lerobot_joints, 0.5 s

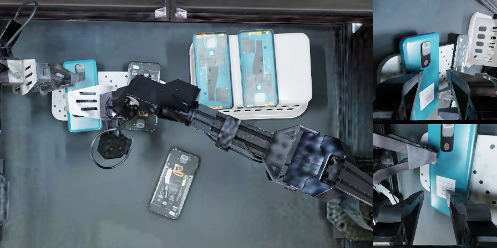R joints -24 52 -44 -155 -48 50, 209 194 69, -6 64 -77, 7 -76 -64, 31. L joints 73 6 49 96 -46 -135, 266 216 63, 10 -78 -61, 6 -61 79, 32. Camera 146 4 843, 3 -5 -100, 1 -100 5
{"right_j1.pos": -23.6, "right_j2.pos": 51.8, "right_j3.pos": -43.8, "right_j4.pos": -154.9, "right_j5.pos": -47.9, "right_j6.pos": 50.1, "right_grip.pos": 51, "left_j1.pos": 72.6, "left_j2.pos": 6.2, "left_j3.pos": 48.7, "left_j4.pos": 95.8, "left_j5.pos": -46.2, "left_j6.pos": -135.4, "left_grip.pos": 51}

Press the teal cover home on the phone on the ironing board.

{"right_j1.pos": -23.7, "right_j2.pos": 53.0, "right_j3.pos": -43.7, "right_j4.pos": -155.0, "right_j5.pos": -47.8, "right_j6.pos": 49.7, "right_grip.pos": 52, "left_j1.pos": 72.9, "left_j2.pos": 7.7, "left_j3.pos": 51.1, "left_j4.pos": 93.2, "left_j5.pos": -46.4, "left_j6.pos": -131.1, "left_grip.pos": 51}
